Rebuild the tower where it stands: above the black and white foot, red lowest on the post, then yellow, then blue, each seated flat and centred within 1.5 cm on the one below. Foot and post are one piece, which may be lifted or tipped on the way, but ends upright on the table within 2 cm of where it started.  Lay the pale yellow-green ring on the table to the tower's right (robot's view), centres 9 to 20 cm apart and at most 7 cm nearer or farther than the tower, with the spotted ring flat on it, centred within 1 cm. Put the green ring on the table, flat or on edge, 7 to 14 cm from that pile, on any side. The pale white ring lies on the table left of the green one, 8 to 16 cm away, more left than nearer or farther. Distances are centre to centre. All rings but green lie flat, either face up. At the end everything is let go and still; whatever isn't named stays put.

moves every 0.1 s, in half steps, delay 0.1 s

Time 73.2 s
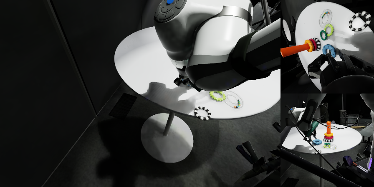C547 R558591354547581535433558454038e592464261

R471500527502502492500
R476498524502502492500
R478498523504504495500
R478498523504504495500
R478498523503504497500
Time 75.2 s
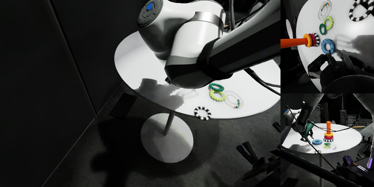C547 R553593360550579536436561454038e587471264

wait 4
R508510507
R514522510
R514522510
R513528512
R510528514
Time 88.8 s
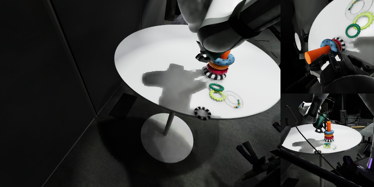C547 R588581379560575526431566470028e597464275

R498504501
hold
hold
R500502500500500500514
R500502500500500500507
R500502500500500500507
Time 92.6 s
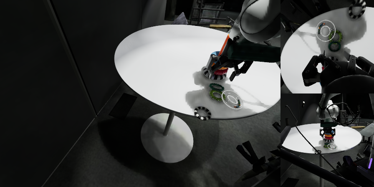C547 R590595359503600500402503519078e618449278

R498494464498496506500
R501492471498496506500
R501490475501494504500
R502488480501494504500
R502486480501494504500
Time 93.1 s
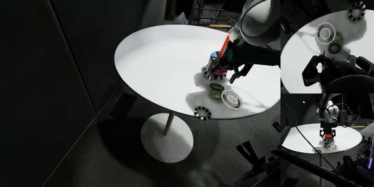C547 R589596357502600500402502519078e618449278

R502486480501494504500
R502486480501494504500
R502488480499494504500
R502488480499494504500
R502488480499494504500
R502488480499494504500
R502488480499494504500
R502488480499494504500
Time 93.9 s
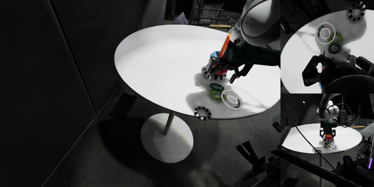C547 R589596356502600500402502519078e619448277

R501488482
R502490486
R500494492
hold
hold
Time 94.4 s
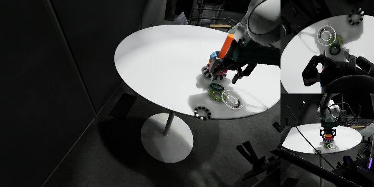C547 R590594354500600499401500516078e621447276

R499504504
R499504504
R499504504
R499504504
R499504504
R499504504
R499504504
R499504504
R496522507
R495534509
R495540511
R498542514
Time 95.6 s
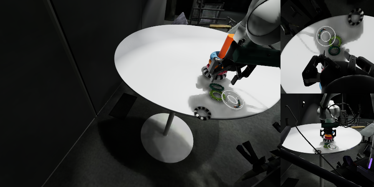C547 R589596353499600500401499516078e620447276

R497540518
R498534520
R498530520
R496524520
R497522518
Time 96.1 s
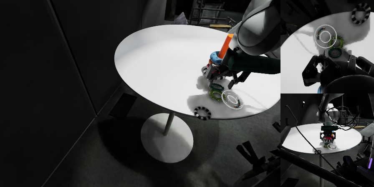C547 R589601354500600500401500516078e616450279

R497522516
R498524514
R498518514
R498514514
R498508514
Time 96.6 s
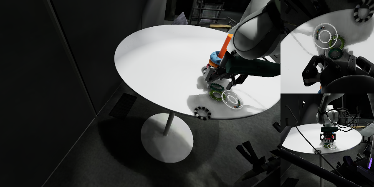C547 R589604354500600500401500516078e615452281

R496506513
R496504513
R498504512
R498506512
R498506512
R498506512
R498506512
R498504512
R499504510
R500504508
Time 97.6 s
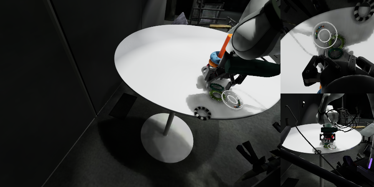C547 R589605355500600500401500516078e615453281

R499502504
hold
hold
hold
R499502502500500500462
R499502502500500500462
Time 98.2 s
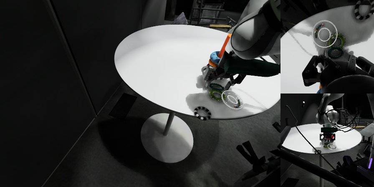C547 R589605356500600500401500516077e614453282

R500502500500500500465
R500500500500500500475
R500500500500500500479
R500500500500500500479
R500500500500500500479
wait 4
R501482498
R501462498
R518432497
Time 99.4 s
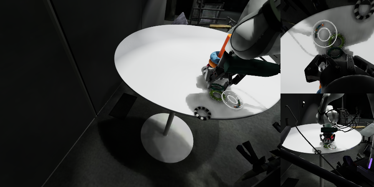C547 R588605356500600500401500516061e615453282

R535406496
R566414491
R589432483
R606456476
R584474471494498498490
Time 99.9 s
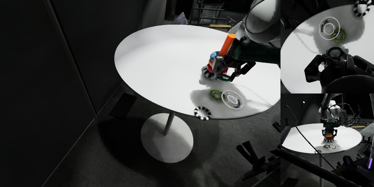C547 R596595360499600502401499517061e621448279

R585484474494496498490
R586486478496496499490
R597486484
R580484485
R581486487
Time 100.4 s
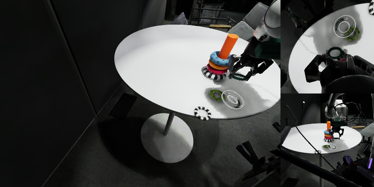C547 R611594360500600501401500517061e627445279

R583488490
R588490491500494500490
R578508499
R560520504
R540530506
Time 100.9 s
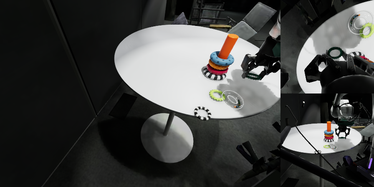C547 R626595362500600500401500515061e631445281

R522530505
R508534507
R501532511
R496528513
R498526514
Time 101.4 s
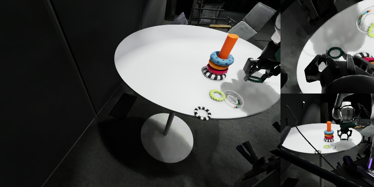C547 R630600363500600500401500514061e631447285

R500520513
R501518511
R501518509
R500520506
R500516506
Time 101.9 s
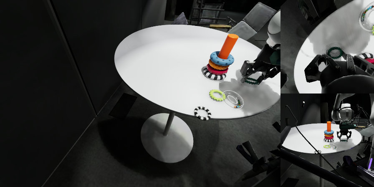C547 R629603364500600500401500514061e629450288

R501510504
R501506504
R501502504
R501500504
R501500504
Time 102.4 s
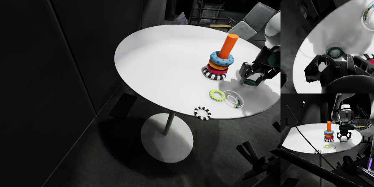C547 R629605364500600500401500514061e628451290

R501500504
R501500504
R501500504
R501500504
R501500504
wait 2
R500500494
R500500494
R500500494
R499500496
R499498496498500499517
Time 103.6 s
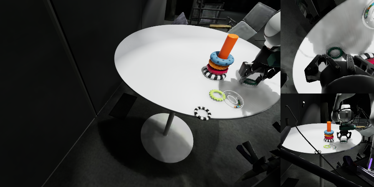C547 R630605365500600501401500514061e628451290

R499498496498500499517
R499498496498500499517
R500498494498500499509
R500478492
R501458490
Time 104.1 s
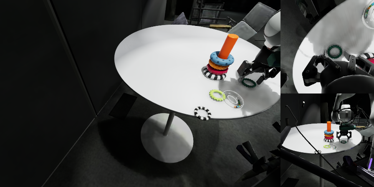C547 R630605365500600501401500514078e628451289

R490428472
R480400450
R461408421496502501486
R447428394495502503486
R443450378495504503489
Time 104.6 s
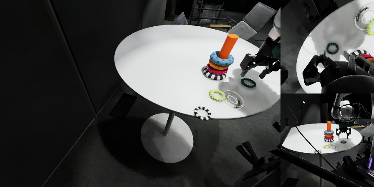C547 R627596365501600502401501513070e630446283

R456470390495504503500
R459476393496504501482
R460478398498504501482
R459478402500502500485
R464480414500502500495
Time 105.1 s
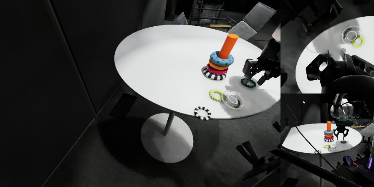C547 R617592349501600500401501513048e635440273

R463486424
R465492435
R469498444
R471500451
R475500457
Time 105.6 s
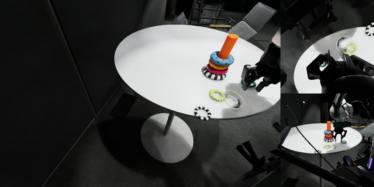C547 R610591340501600500401501512046e637438269

R482498463
R487500467
R487500469
R486502471
R484504470
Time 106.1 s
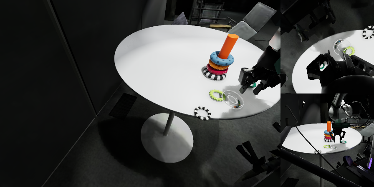C547 R607592338501600500401501512046e636438268

R485506473
R489504474
R494504477
R498504480
R500504481
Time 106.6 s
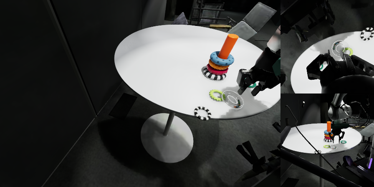C547 R605592337500600500401500511046e636438268

R500504481
R500504481
R500504481
R500504481
R500500487
R500498494
R501496498
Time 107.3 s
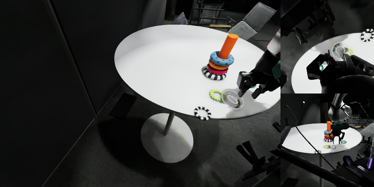C547 R605593334501600500401501513046e636438268

R502496499
R502496499
R502496499
R502494499
R502494501
R502494501
R502494501
R502494501
R499512504
R496526507
R494532506
R496540507
R498542508
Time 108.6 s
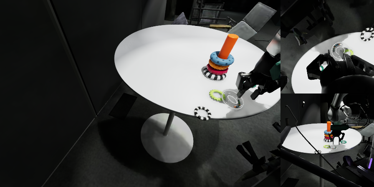C547 R604595334500600500401500516046e634439269

R499538510
R500536513
R499528516
R499526516
R499526516
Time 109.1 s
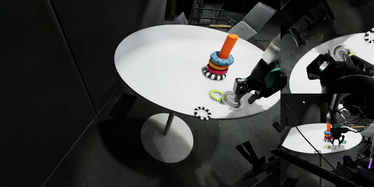C547 R604600333501600500401501516046e629441271

R498528514
R498522514
R498518514
R498514514
R498510514
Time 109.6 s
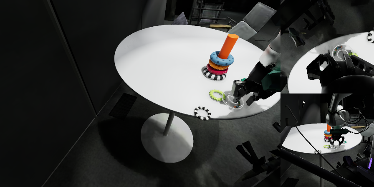C547 R604602334501600500401501516046e627443273

R498508512
R498508512
R497508511
R497508511
R497508511
R497508511
R497508511
R499508510
R500508506
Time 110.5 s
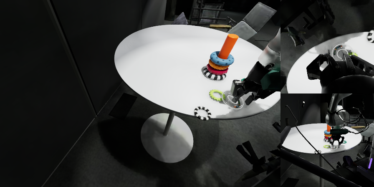C547 R604603335501600500401500514046e626443274

R501506502
hold
hold
hold
hold
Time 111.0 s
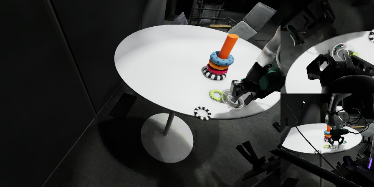C547 R604604335501600500401501514046e626444275

R498498499499500502460
R498498499499500502460
R500498500499500502460
R501498498500500500467
R501498498500500500475
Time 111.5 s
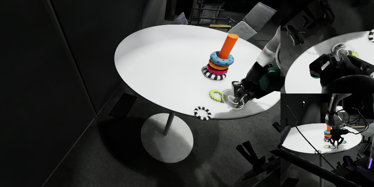C547 R604604336500600500401500514025e626444275

R501498498500500500475
R501498498500500500475
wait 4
R501480498
R501462496
R515432498
R526406496
R551418497
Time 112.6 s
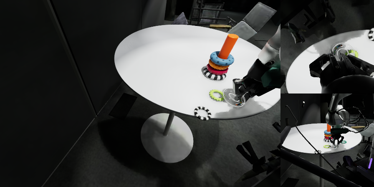C547 R605601338501600501401501512025e628443274

R573442495497500503490
R578468492
R564504496
R548524502
R529536507
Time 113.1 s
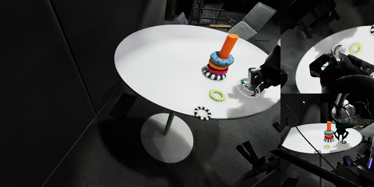C547 R616593341500600501401500513025e637439270

R517534507
R507536512
R501532517
R497530518
R499528518
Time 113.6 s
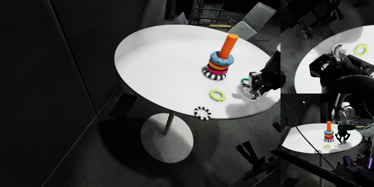C547 R619598341499600499401499512025e634441274

R499522516
R500522515
R500522513
R499522510
R500518508
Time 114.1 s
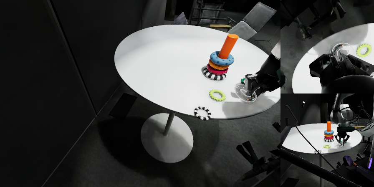C547 R619602343500600499401500512025e631443277

R500512508
R500508508
R500504508
R500502508
R500502506
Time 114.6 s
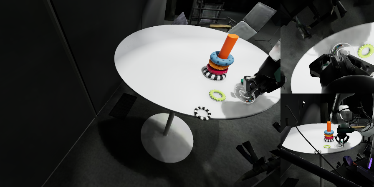C547 R619604343500600499401500512025e629444279

R500502506
R500502506
R500502506
R500502506
R501502504
R501502504
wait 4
R500500500500500500519
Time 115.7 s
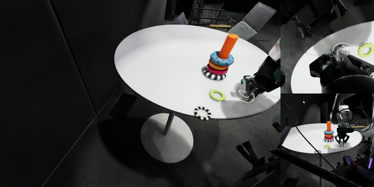C547 R619604344500600500401500512025e629444279

R500500500500500500519
R500500500500500500519
R500500500500500500511
R501482498
R501464496
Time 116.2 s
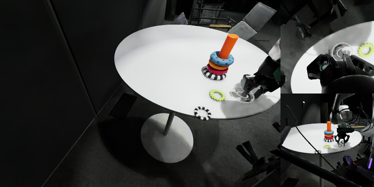C547 R619604344500600500401500512044e630444279

R500432492
R499404483
R488404459498490501506
R478414435495478503506
R471440416495466503512
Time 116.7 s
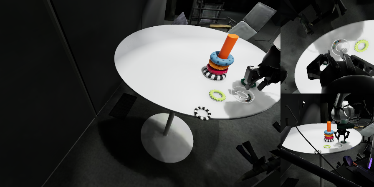C547 R619594347502600502400502507047e635440273

R469462409495458503507
R468476413496454501512
R468484419496450501506
R463486428496450501511
R457488435496450501506
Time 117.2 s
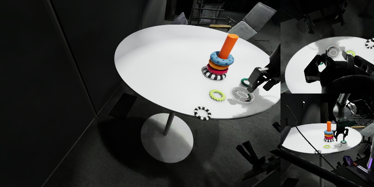C547 R613589337501600502402501481064e643436265

R451490449496450501512
R445492460496448499507
R443496483496448499514
R439500507496450499509
R439506536496462499507
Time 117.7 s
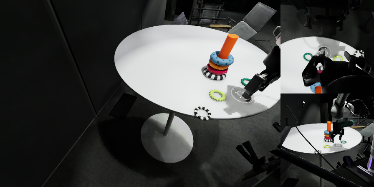C547 R603588332499600502413500451083e642436264

R441516557495472496500
R451520558495482494500
R446536555496486493500
R444544546496490493500
R450544533495494494500
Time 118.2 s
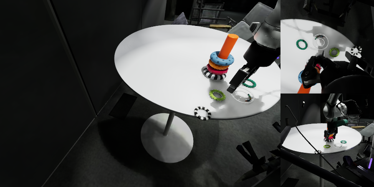C547 R592589341498600502421500438086e632440269

R464552522495496494500
R477552514495498496500
R486550510
R493534508
R498528508
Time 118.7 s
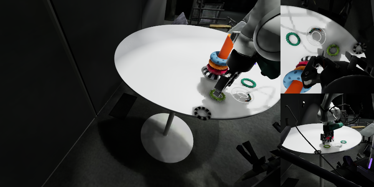C547 R586598344499600500423500437086e622446275

R498524506
R499522504
R499522504
R499516502
R499516502
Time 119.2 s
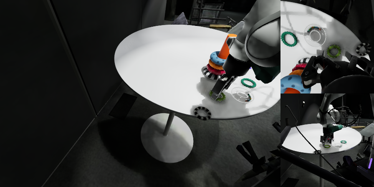C547 R586602345500600500423500436086e619448278

R498518501
R497518503
R499514504
R499508504
R499504504
